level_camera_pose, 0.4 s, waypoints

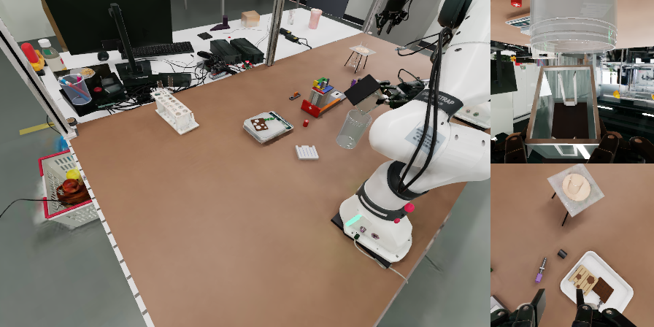R 719 362 1242, 22 93 28, 97 -23 -1, 39. L 522 438 763, -98 8 -18, 19 5 -98, 67. Camera 672, 6 75 66, 100 -8 0
R680590560522593528597477499039 L630609441402508482519505402067

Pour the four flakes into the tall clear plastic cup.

R680590560522594528597478499040 L633613440402490480520501402027
